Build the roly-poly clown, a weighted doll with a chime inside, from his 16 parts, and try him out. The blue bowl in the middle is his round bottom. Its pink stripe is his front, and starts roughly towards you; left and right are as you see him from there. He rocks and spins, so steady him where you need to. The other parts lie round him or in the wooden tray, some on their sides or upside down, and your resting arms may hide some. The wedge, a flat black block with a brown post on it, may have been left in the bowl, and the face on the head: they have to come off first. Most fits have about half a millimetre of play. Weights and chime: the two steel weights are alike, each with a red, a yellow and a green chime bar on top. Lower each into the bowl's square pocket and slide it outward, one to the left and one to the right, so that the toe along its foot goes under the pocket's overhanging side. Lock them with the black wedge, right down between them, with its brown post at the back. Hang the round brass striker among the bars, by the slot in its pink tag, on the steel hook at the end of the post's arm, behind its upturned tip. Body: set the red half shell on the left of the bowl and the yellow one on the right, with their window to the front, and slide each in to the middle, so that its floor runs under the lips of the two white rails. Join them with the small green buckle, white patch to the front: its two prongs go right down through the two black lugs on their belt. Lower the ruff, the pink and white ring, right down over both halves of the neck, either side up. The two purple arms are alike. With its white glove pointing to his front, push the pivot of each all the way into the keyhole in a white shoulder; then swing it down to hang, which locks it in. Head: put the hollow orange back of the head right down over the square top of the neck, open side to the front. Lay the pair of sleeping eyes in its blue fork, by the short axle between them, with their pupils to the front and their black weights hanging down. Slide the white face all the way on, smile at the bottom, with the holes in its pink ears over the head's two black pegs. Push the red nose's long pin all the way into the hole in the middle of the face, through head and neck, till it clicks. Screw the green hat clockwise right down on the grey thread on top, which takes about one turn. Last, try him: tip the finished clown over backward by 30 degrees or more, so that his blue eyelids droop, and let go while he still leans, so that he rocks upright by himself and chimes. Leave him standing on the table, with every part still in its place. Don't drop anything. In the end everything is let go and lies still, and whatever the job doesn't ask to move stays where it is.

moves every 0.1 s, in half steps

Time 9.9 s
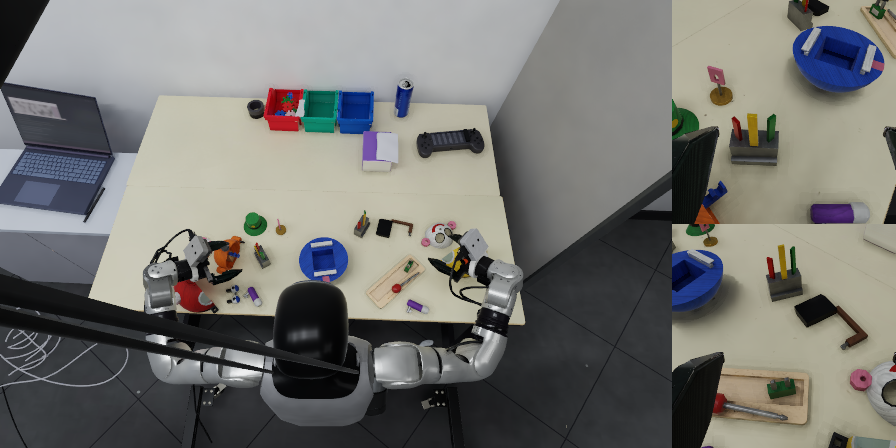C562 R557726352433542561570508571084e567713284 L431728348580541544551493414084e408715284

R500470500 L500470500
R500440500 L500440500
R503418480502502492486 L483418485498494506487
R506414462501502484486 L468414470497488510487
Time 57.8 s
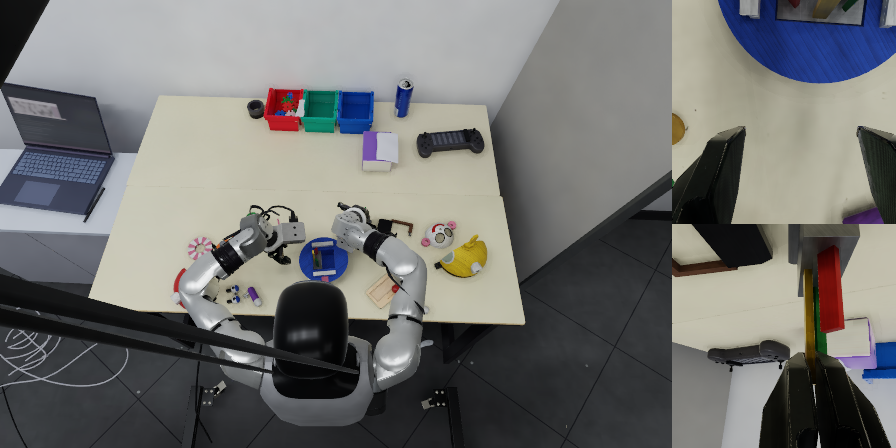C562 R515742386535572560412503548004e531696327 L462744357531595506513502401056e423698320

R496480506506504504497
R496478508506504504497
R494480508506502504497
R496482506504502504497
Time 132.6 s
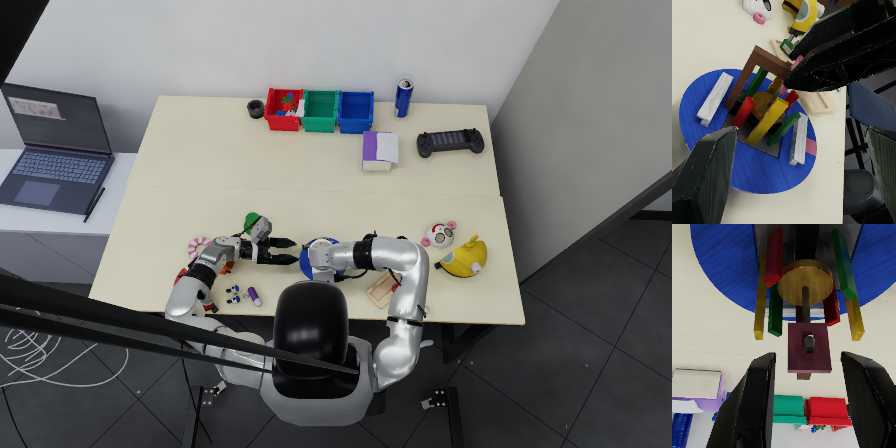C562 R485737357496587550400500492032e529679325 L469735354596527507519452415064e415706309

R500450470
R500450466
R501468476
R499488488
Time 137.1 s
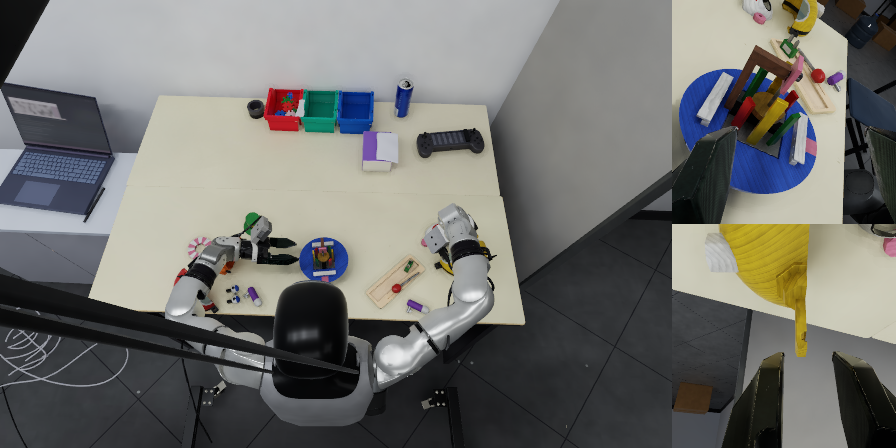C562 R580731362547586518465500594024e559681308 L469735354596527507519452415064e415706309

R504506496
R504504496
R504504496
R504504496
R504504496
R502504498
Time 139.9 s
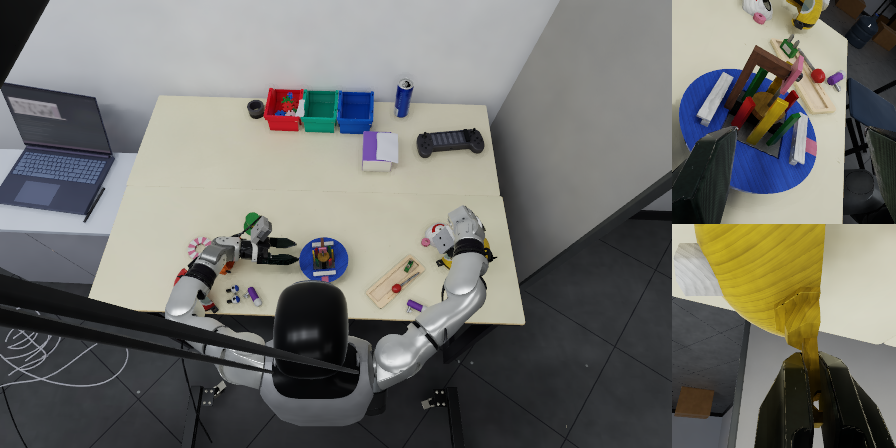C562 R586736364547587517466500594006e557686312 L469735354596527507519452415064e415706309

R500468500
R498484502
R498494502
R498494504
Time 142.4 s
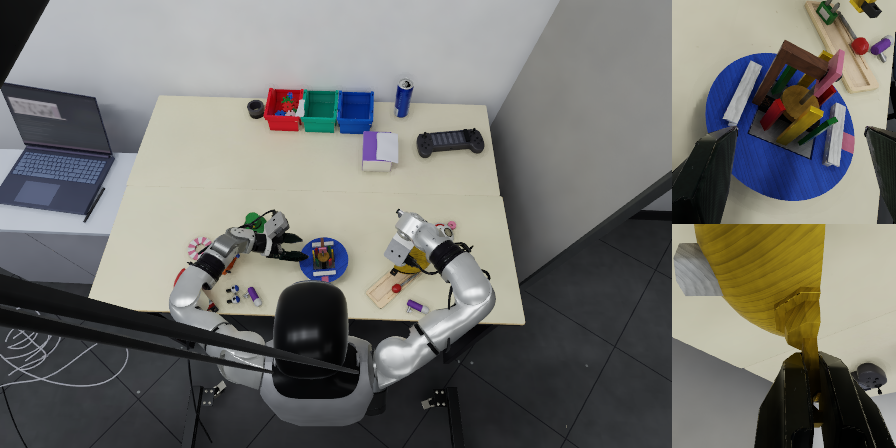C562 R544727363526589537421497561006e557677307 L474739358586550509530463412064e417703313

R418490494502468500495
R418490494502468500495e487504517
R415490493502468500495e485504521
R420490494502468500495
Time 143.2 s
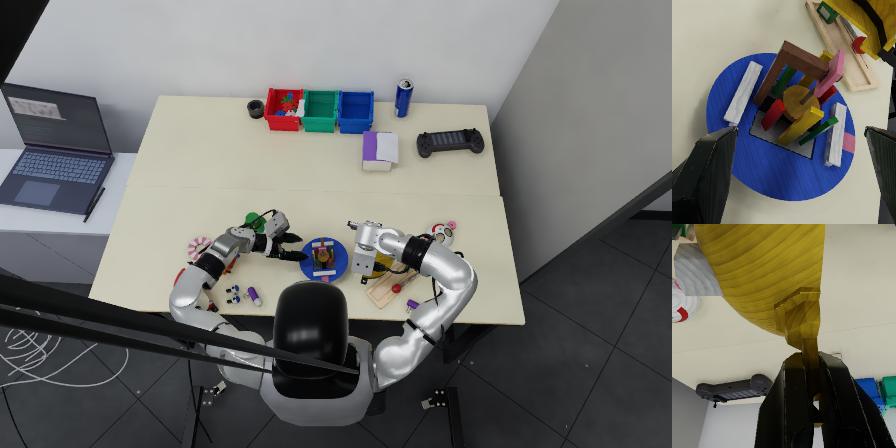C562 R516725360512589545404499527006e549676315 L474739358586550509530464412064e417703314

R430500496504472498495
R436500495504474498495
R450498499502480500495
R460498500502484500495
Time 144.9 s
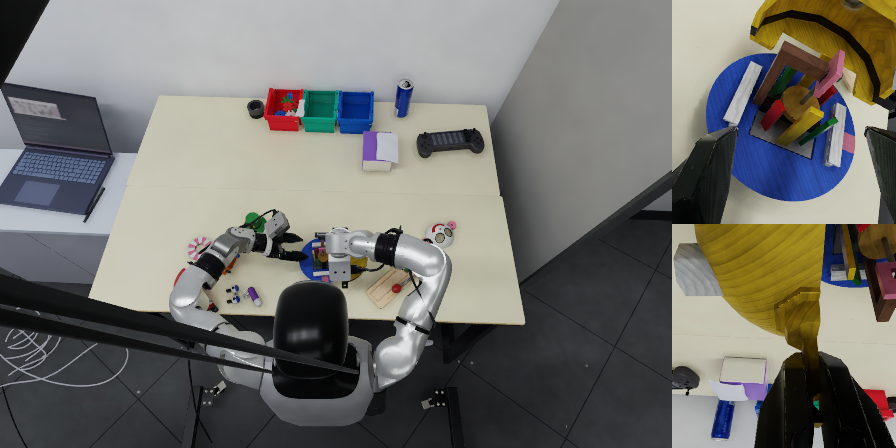C562 R498727359503588547400502502006e539676321 L474739358586550509530464412064e417703314

R496496500
hold
hold
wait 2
R494504502502500502495
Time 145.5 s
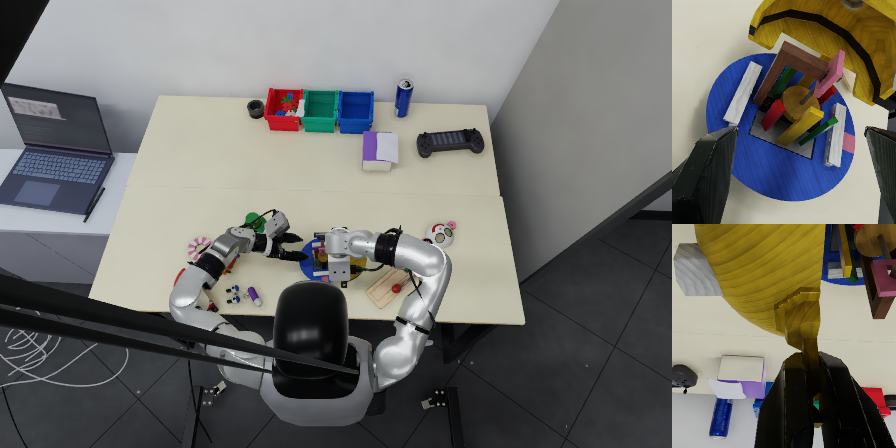C562 R497727359502588548400502501006e539676322 L474739358586550509530464412064e417703314

R490506503
R492506502
R494508502502502500495
R492510502
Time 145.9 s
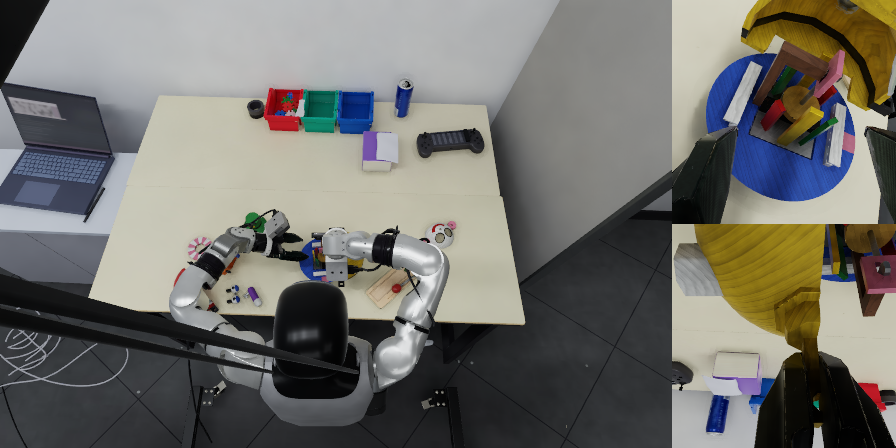C562 R495727359501587550400501501006e538676322 L474739358586550509530464412064e417703314

R494512500
R500514500
R504512502
R504510500
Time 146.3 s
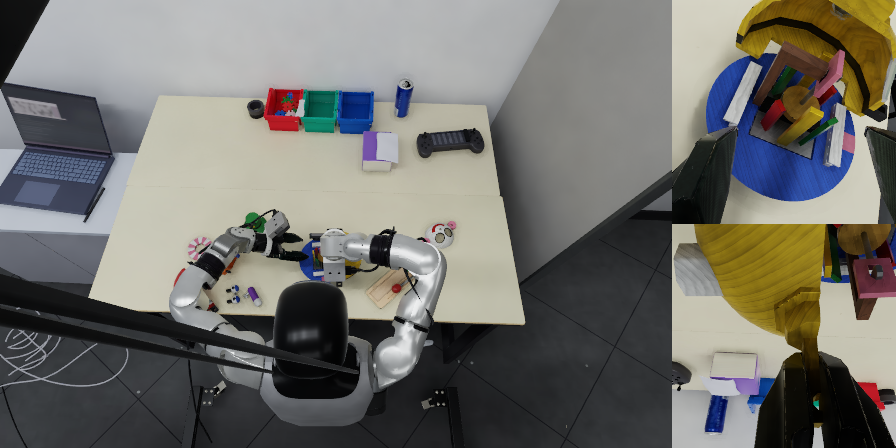C562 R494728359502586550400501501006e537677323 L474739358586550509530464412064e417703314

R504508500
R504506500
R504506500
R504506500
R504506500
R502504500
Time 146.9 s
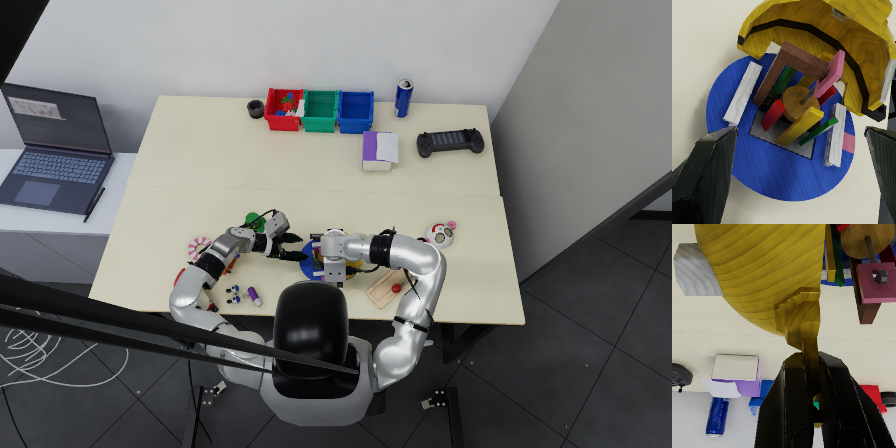C562 R495729359502587550400502502006e537677323 L474739358586550509530464412064e417703314

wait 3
R498502500
R498504500500500502495
hold
hold
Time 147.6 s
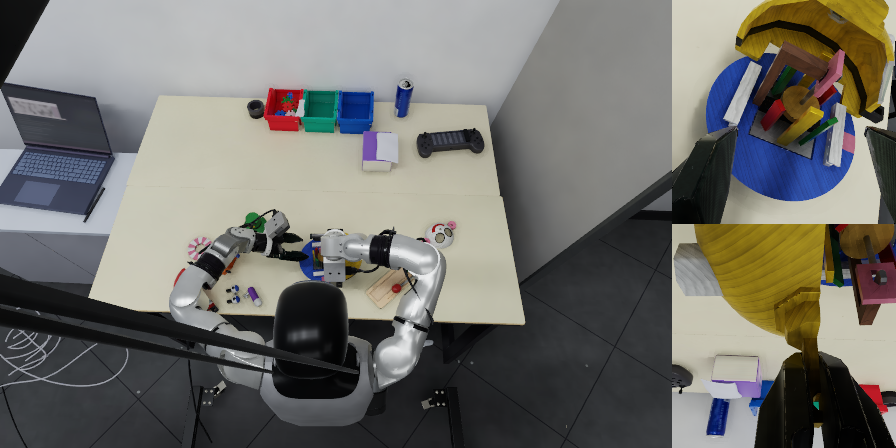C562 R494729360502587550400501502006e537678323 L474739358586550509530464412064e417703314

R496502498
R494502498
R492502498
R490502501
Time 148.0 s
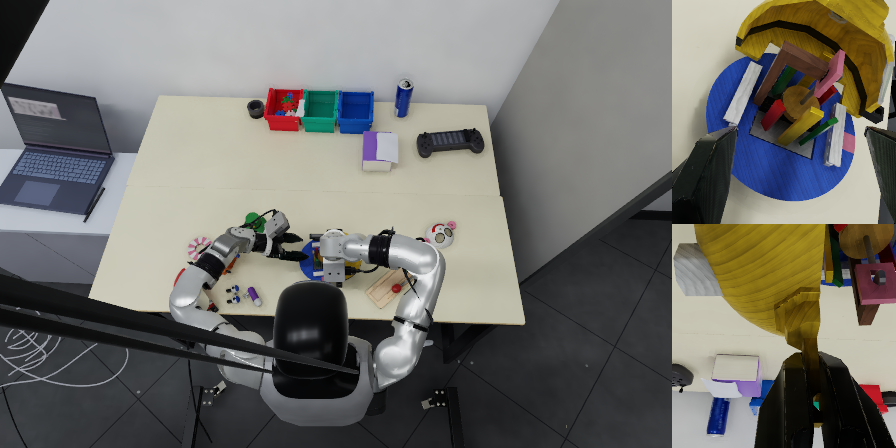C562 R494729360503586550400502502006e536678323 L474739358586550509530464412064e417703314

R490500503
R490502503
R492502502
R492502502
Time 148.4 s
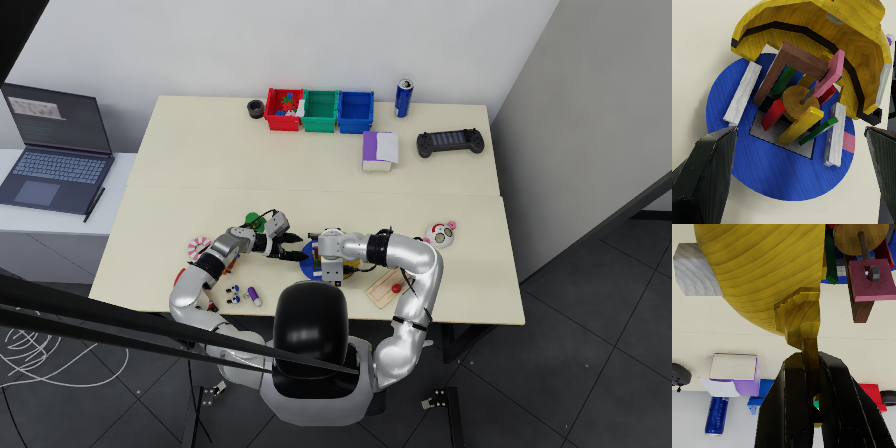C562 R493729360503586550400502502006e535678323 L474739358586550509530464412064e417703314

R494502502500498502495
R494502500500496502495
R494502500
R492502498500494502495
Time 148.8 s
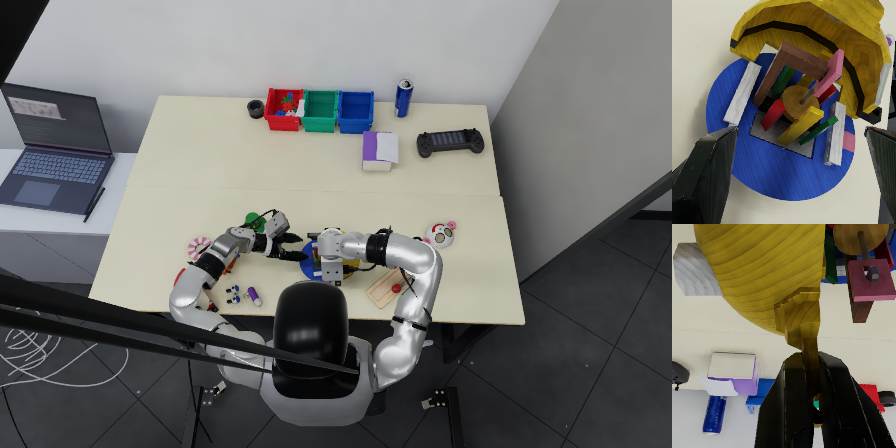C562 R493729360502586550400502501006e535678323 L474739358586550509530464412064e417703314

R492502498498494502495
R492502500498494502495
R492502498498494502495
R492502498500494504495
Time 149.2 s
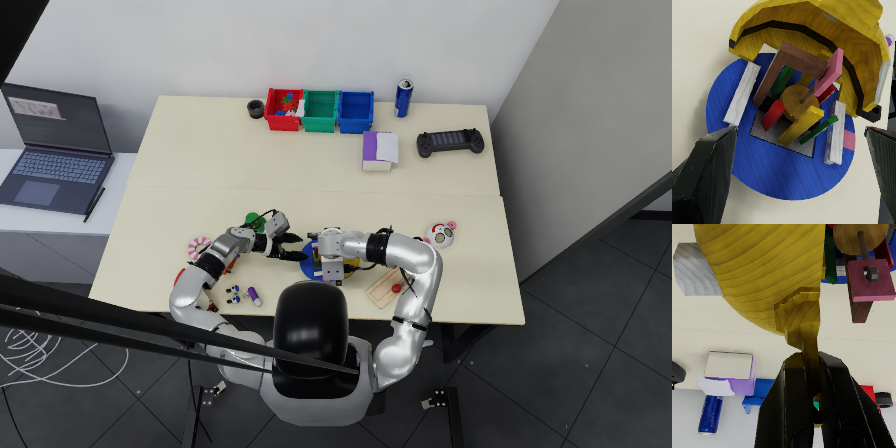C562 R493729361502586550400503499006e535678323 L474739358586550509530464412064e417703314

R492500496500494504495
R490502497500492502495
R488502497498492502495
R486502497498492502495
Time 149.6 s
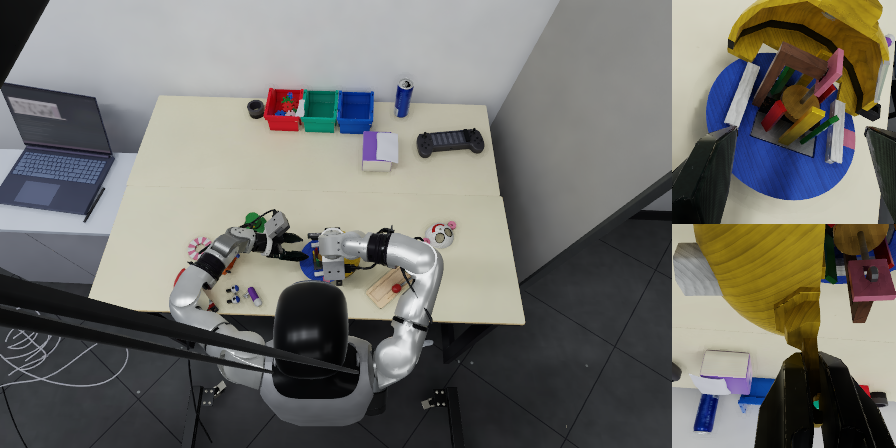C562 R493729361501586550400503497006e535678323 L474739358586550509530464412064e417703314

R482500495498492504495
R478500493500494504495
R477500491500494506495
R482500493498496506495
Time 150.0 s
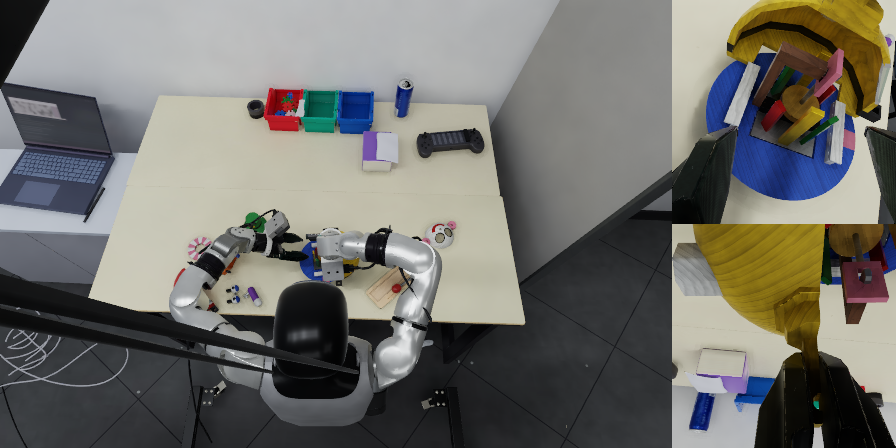C562 R492729360501586551400503496006e535678324 L474739358586550509530464412064e417703314

R484500495498496506495
R486500495498496506495
R486500497498496506495
R486500495498496506495
R486500495498496506495
R486500495498496506495
R486500495498496506495
R486500495498496506495
R486500495498496506495
R486500495498496506495
R486500495498496506495
R490500497498496506495
R496500496498496506495
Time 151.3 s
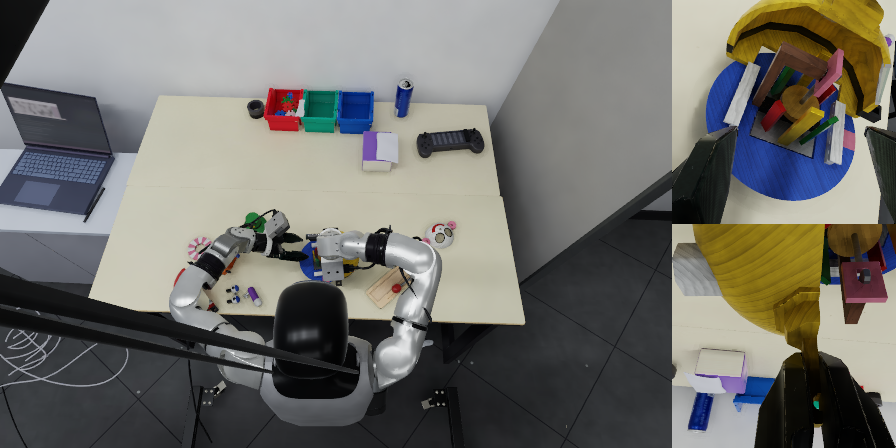C562 R492729360500586551400502495006e535678323 L474739358586550509530464412064e417703314

R502500496498496504495
R508500498
R508502496
R514502497
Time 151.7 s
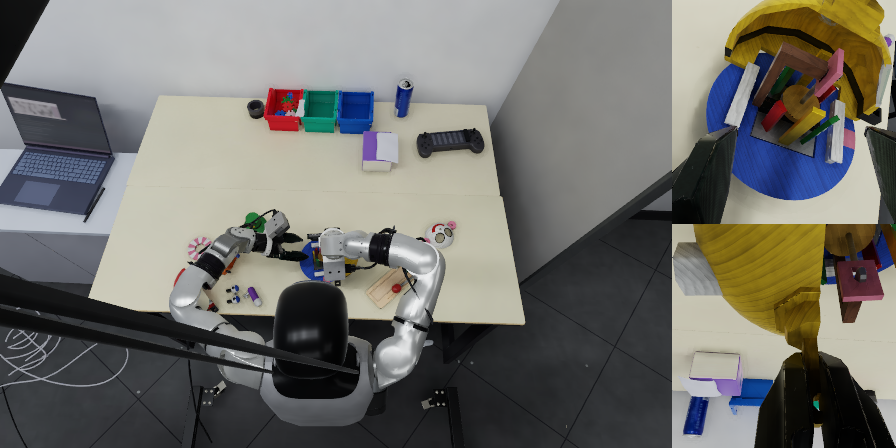C562 R492729360496586550400499494006e537677323 L474739358586550509530464412064e417703314

R518502497
R516502497
R520502497
R524502499
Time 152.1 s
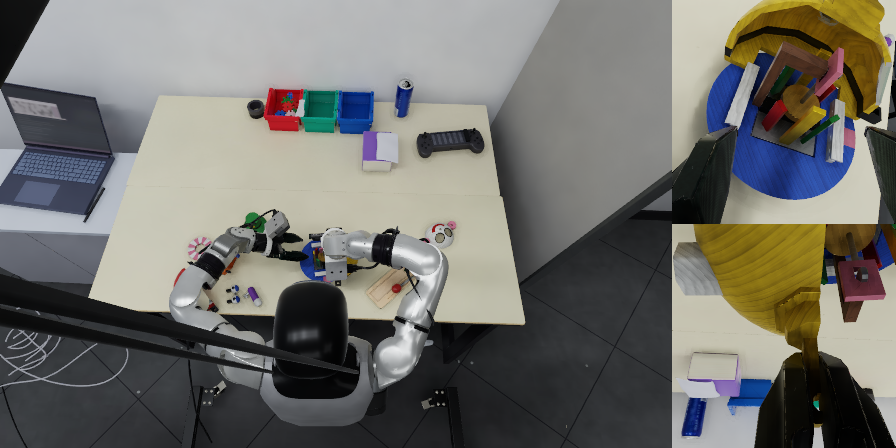C562 R493729360494586550400497493006e538678322 L474739358586550509530464412064e417703314

R522502499
R518502499
R514500499
R514500499
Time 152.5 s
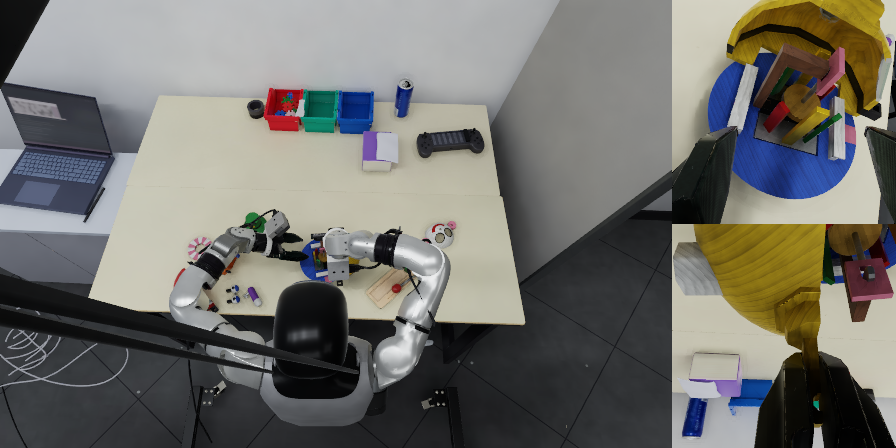C562 R493729360494586550400497493006e539677322 L474739358586550509530464412064e417703314

R514500499
R514500499
R510500499
R506500500
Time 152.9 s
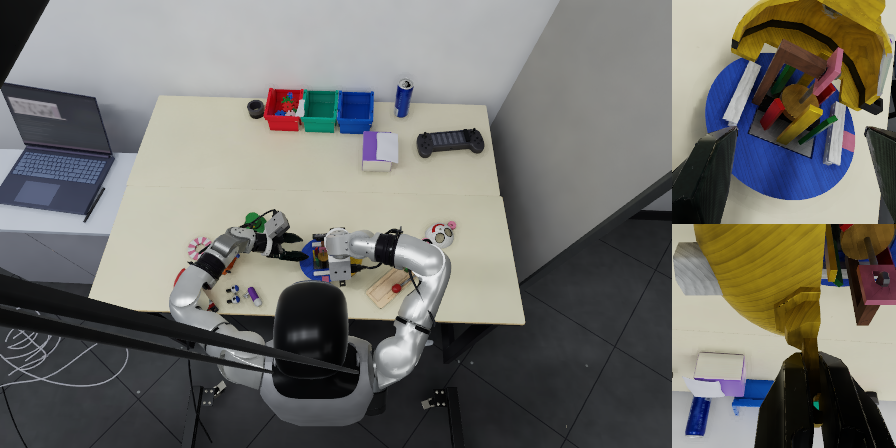C562 R495729360496587550400500493006e539677322 L474739358586550509530464412064e417703314

hold
hold
hold
hold
R502500498500504500495
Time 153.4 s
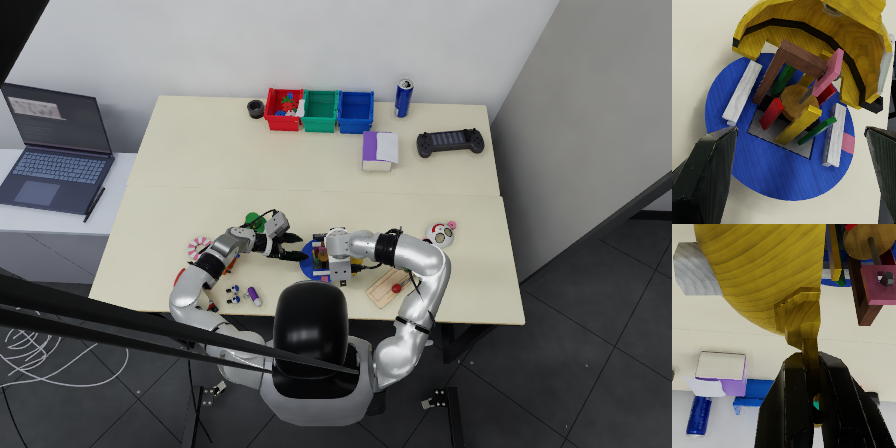C562 R495729360497587550400500493006e539677322 L474739358586550509530464412064e417703314

R502500498500508500495
R500500496500510500495
R496500496500510500495
R496496494500508500495
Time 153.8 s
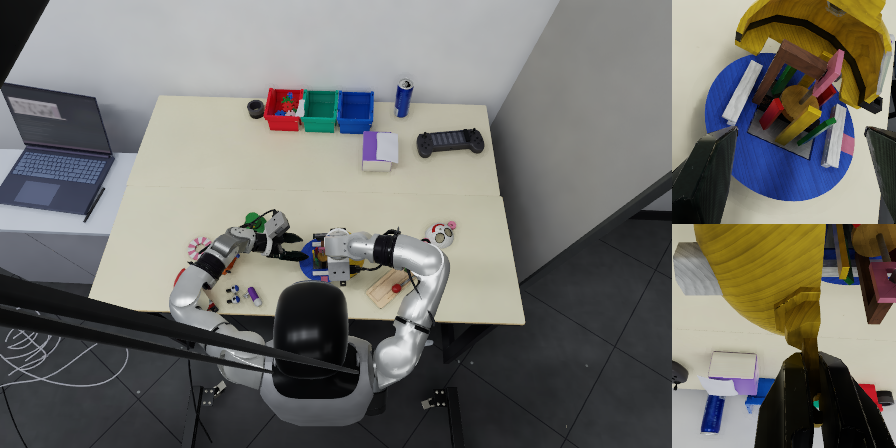C562 R496729360501586551400502499006e539677322 L474739358586550509530464412064e417703314

R498492494498508500495
R504490494
R504488496498500502495
R506486498498498502495
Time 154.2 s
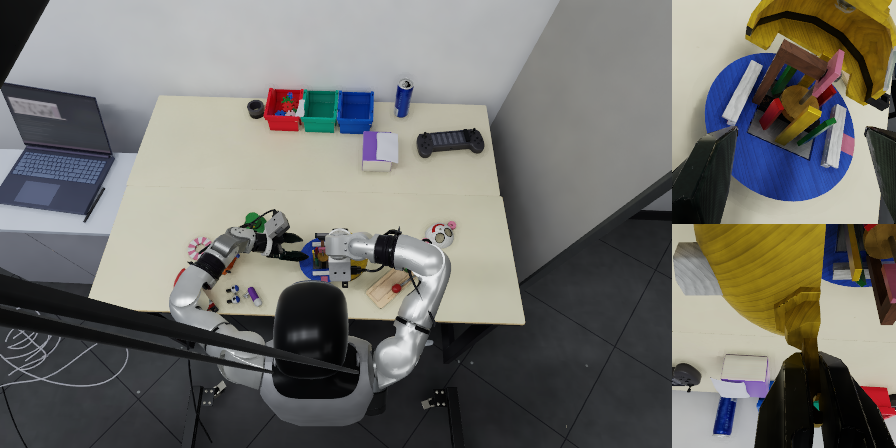C562 R498728359504587549400503502006e539677322 L474739358586550509530464412064e417703314

R502486498
R498488498
R494490500
R492492500
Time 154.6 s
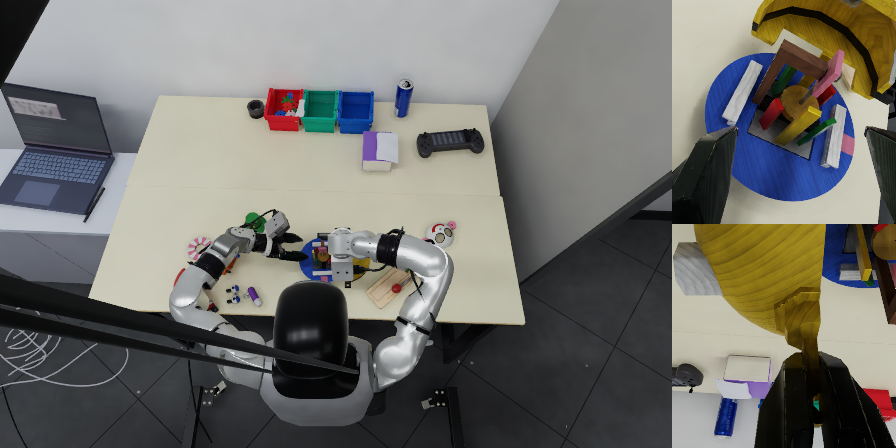C562 R499728359505588548400504502006e540676321 L474739358586550509530464412064e417703314

R490492501
R490492501
R490492501
R492494500
R494498500
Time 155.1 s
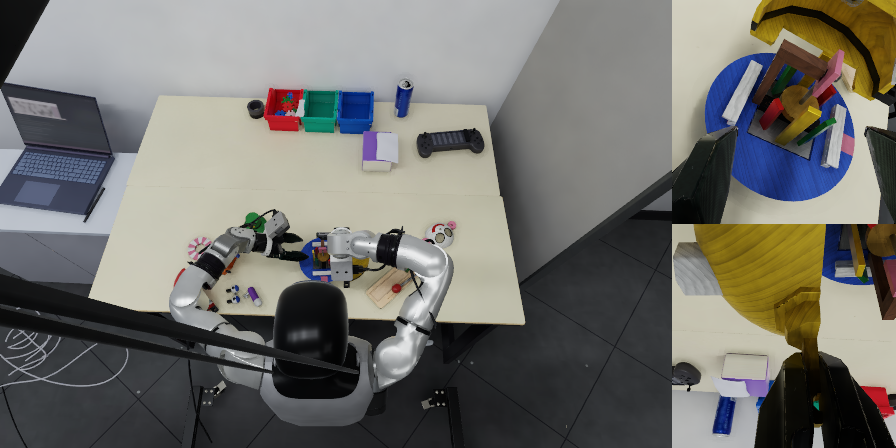C562 R499727359503587549400503502006e540676321 L474739358586550509530464412064e417703314

hold
hold
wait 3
R496500498500502500495
R492500496502506502495
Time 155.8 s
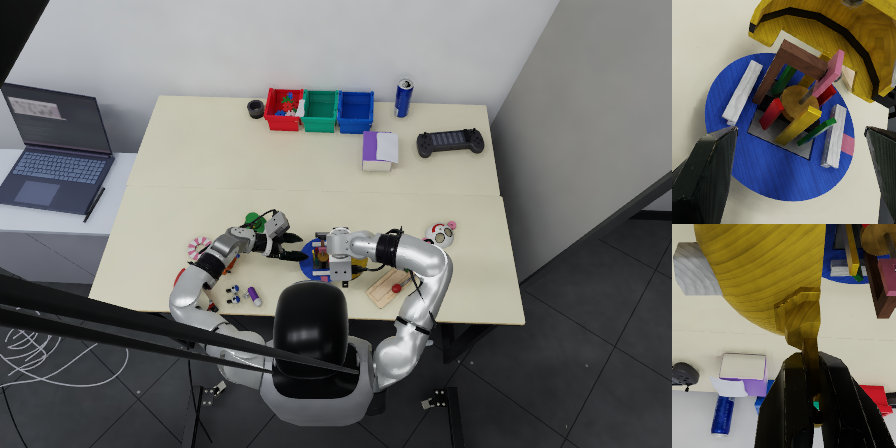C562 R498727359503587549400502502006e539676321 L474739358586550509530464412064e417703314

R494500496
hold
hold
hold
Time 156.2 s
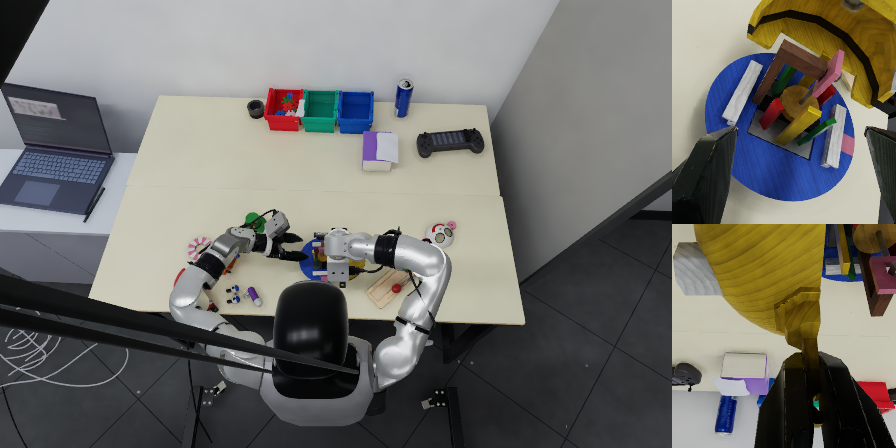C562 R497727359503587550400501504006e539676322 L474739358586550509530464412064e417703314

hold
R496502500
R492506502502502500495
R492504502
R494506504
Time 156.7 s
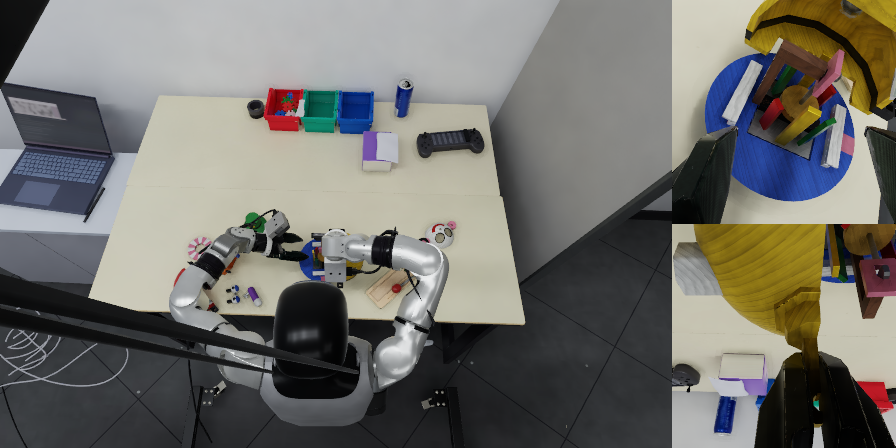C562 R495727359503587550400501504006e538676322 L474739358586550509530464412064e417703314

R494508504
R496510504
R500510506
R502508504
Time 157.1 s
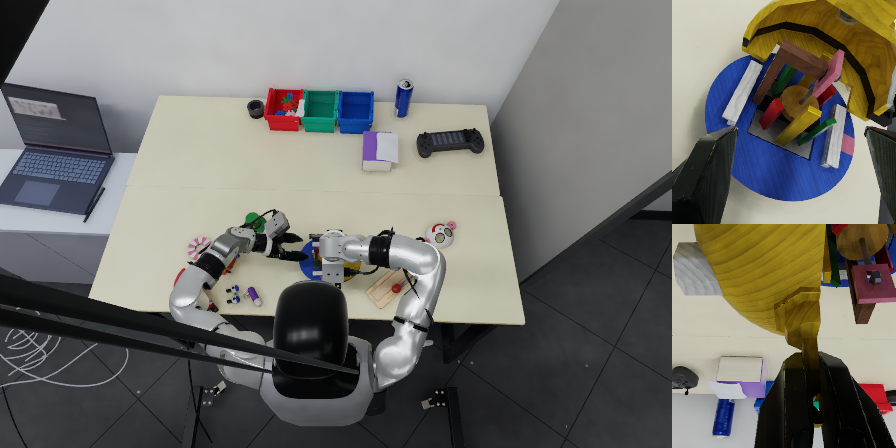C562 R494728358503587549400501505006e537677323 L474739358586550509530464412064e417703314

R504506504
R504504504
R504504504
R504504504
R504504504
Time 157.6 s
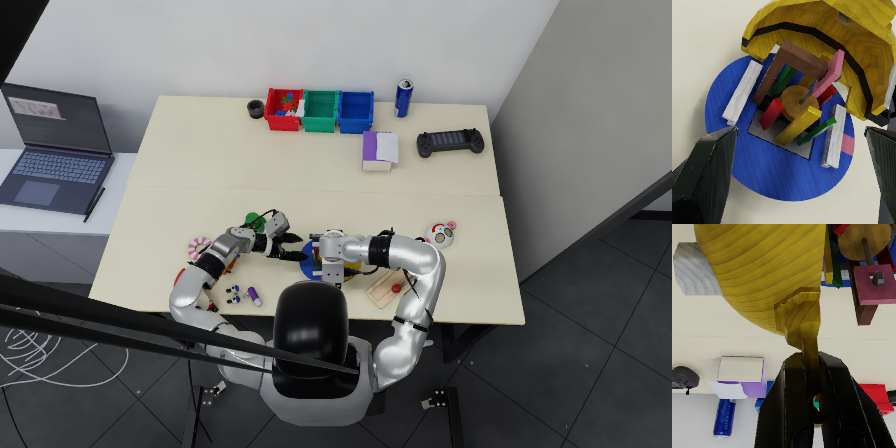C562 R494729359503587550400501505006e536677323 L474739358586550509530464412064e417703314

R502502502
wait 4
R500500502
hold
hold
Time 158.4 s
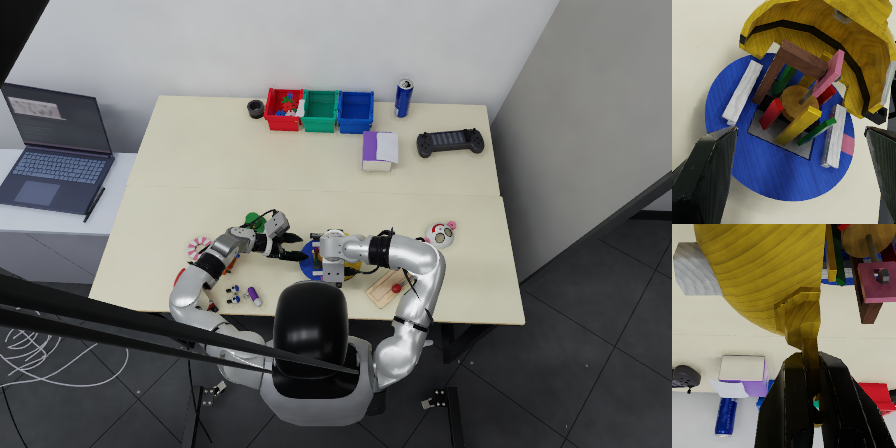C562 R495729359504586550400501505006e536677323 L474739358586550509530464412064e417703314

hold
hold
R498502500502500500495
R498504500
hold
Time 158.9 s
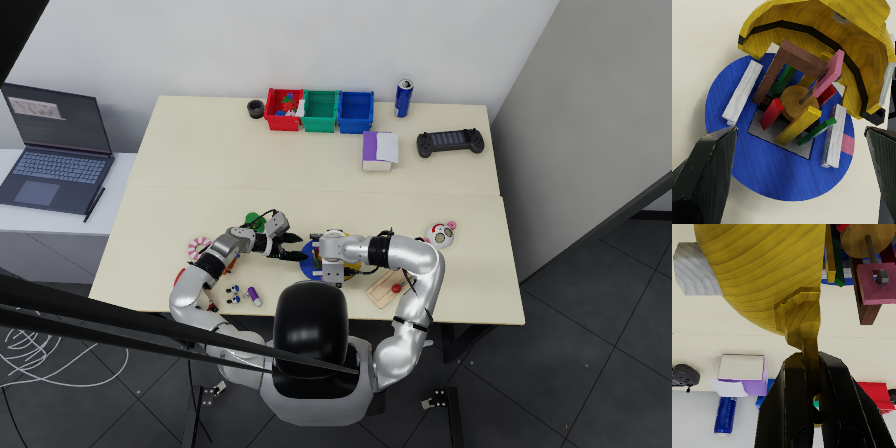C562 R494729359504586551400501505006e536678323 L474739358586550509530464412064e417703314

hold
R496502500
R494502500
R492502500
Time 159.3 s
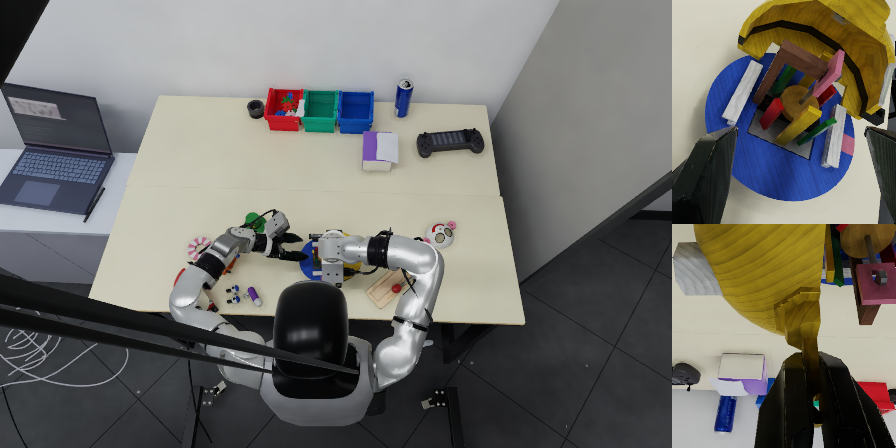C562 R494729359505586551400502505006e536678323 L474739358586550509530464412064e417703314

R490502501
R490502503
R490502505
R492502504
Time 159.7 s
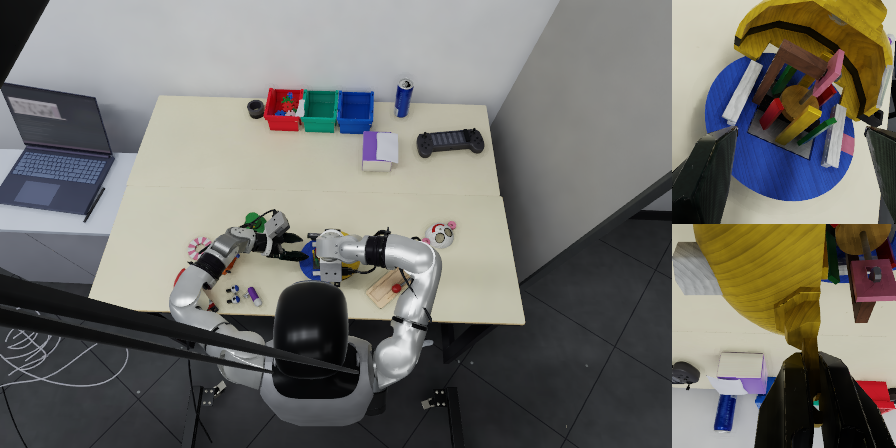C562 R493729360505586551400502506006e535678324 L474739358586550509530464412064e417703314

R494502504
R494502502498498502495
R494502500498496502495
R494502500
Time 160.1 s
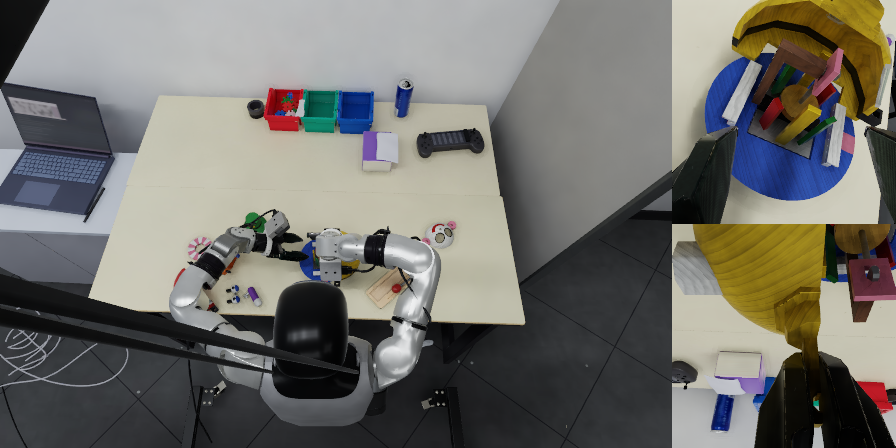C562 R493729360505586551400503505006e534678324 L474739358586550509530464412064e417703314

R494502498500496504495
R492502498500494504495
R492502498500494502495
R492502498498494502495
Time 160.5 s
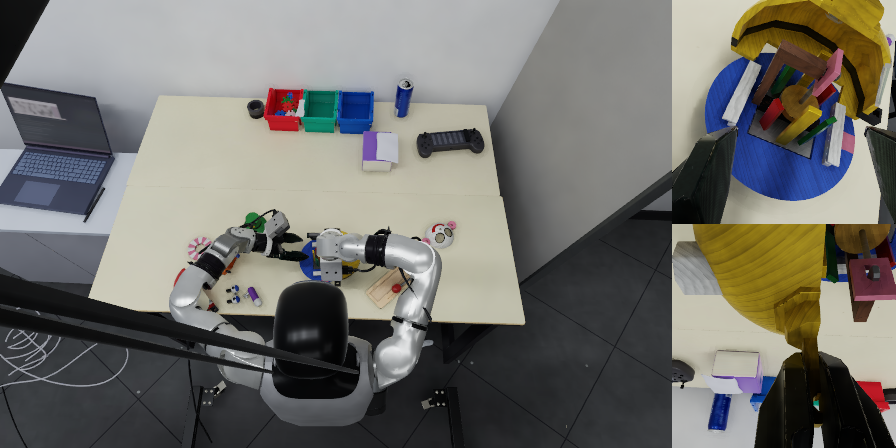C562 R493729361504586551400503503006e535678324 L474739358586550509530464412064e417703314

R492502498498494502495
R492502498498494502495
R490502499500492502495
R488502497500492502495
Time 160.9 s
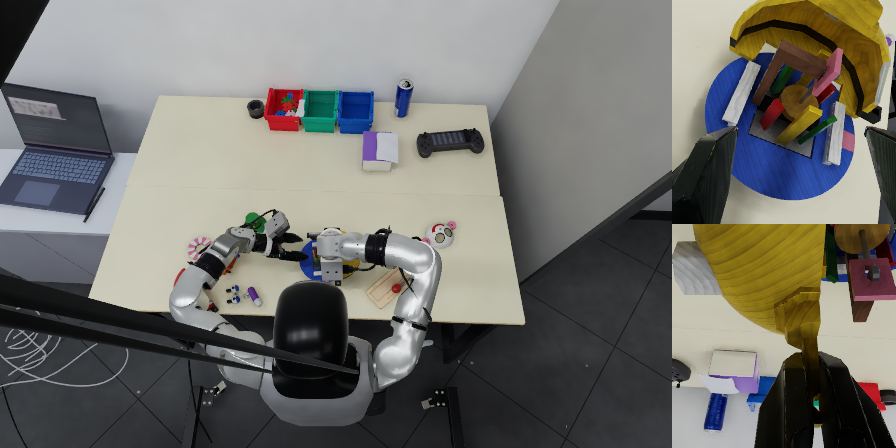C562 R493729361503586551400503501006e535678324 L474739358586550509530464412064e417703314

R486502495500492504495
R482502495498492504495
R476500493498492506495
R478500493498494506495
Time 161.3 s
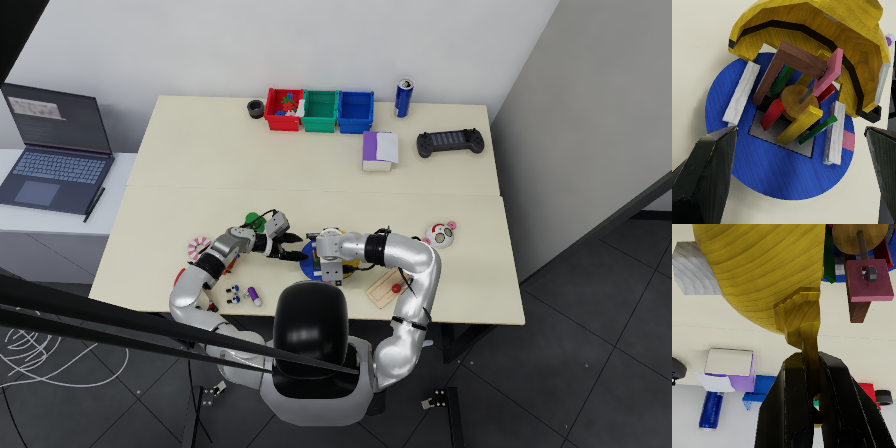C562 R492729361503586552400504499006e534678324 L474739358586550509530464412064e417703314

R482500495498494506495
R484500495498496506495
R484500495498496506495
R484500495500496506495
R484500495500496506495
R484500495498496506495
